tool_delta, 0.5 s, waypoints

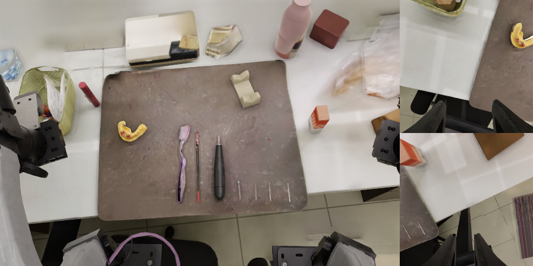R 316 650 196, 8 97 22, 94 0 -35, 15. L -320 651 209, -8 97 23, 95 0 32, 40. Camera 861, -5 94 34, 100 5 0

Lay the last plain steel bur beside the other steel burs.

done
